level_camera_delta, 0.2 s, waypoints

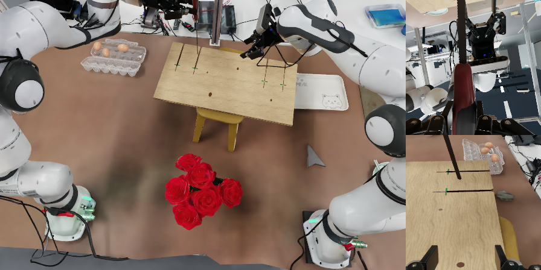R 182 840 801, -65 73 19, 25 -3 97, 71. L -17 637 787, 97 13 -21, 23 -18 96, 30. Camera 1196, 2 90 44, 100 -2 0

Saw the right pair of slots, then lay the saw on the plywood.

R507447473509496509499 L533512492507498499470
